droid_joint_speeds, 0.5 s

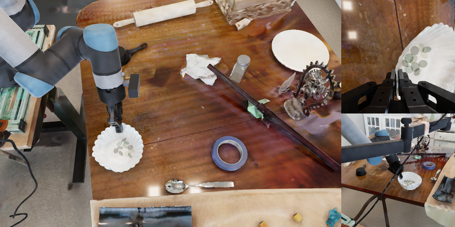R joints -218 -72 127 -162 -111 -41, 440 -284 68, 0 -45 -89, 0 -89 45, 3. Camera 581 -595 738, 3 46 -89, 100 -6 0

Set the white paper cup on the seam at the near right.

[0.00, 0.04, 0.01, -0.05, 0.00, 0.00, 0.99]
